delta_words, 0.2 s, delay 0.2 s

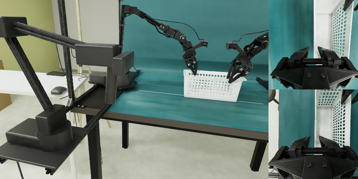R 478 271 898, -48 87 10, 22 1 98, 31. L 359 280 1069, 45 89 -11, -22 0 -98, 32. Camera 398, 0 35 94, 100 -1 0

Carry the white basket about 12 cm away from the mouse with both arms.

R right 3 down 9 away 3 cw 1 tipright 1 close 1 L left 2 down 12 near 5 cw 1 tipleft 1 close 1
